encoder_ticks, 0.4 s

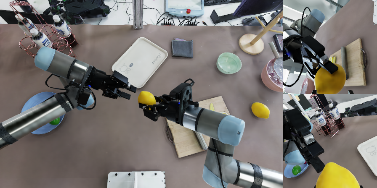R joints 21 -72 108 -28 84 50, 395 -43 236, 44 73 -52, 60 -67 -44, 64. L joints -42 -133 -69 -195 -141 57, 420 17 262, -25 -89 -38, -18 43 -88, 54. Camera 212 -14 816, 35 -2 -94, -1 -100 1
2290,1233,3276,1730,3001,2619,64,1568,538,1261,-167,447,2693,54

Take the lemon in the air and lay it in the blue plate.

2290,1233,3276,1730,3001,2619,23,1566,538,1260,-164,446,2693,88
